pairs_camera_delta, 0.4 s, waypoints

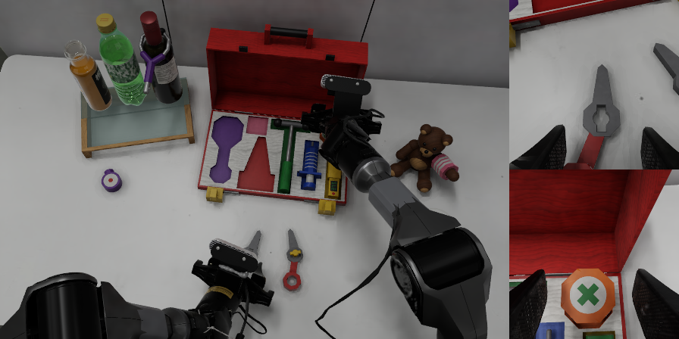R 165 -111 995, 10 -34 94, 99 13 -6, 57. L -18 172 931, 27 -29 92, 92 36 -16, 49. Camera 954, 0 -42 -91

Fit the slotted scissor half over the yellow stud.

R: grip=+1 | L: position x=+11 y=-11 z=+29 rotation rx=+0.2 ry=+0.4 rz=-0.8 grip=+1
